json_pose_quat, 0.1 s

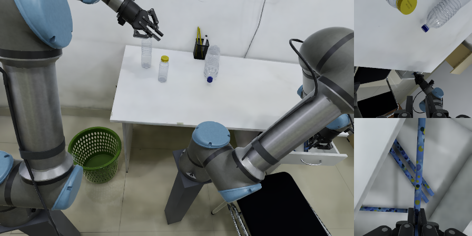R -10 -923 686, 0 1 -100, -98 -21 0, 7. L 455 -229 1022, -35 -77 -53, 52 -63 57, 18. Camera -332 0 1478, 58 -29 -76, -28 -95 15
{"right": {"position": [-0.010, -0.923, 0.686], "rotation": [0.003, -0.778, 0.629, 0.001], "gripper": 0.007}, "left": {"position": [0.455, -0.229, 1.022], "rotation": [0.391, 0.858, 0.174, -0.285], "gripper": 0.018}}

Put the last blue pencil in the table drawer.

{"right": {"position": [-0.011, -0.937, 0.677], "rotation": [0.003, -0.828, 0.561, 0.001], "gripper": 0.000}, "left": {"rotation": [0.391, 0.858, 0.173, -0.285]}}
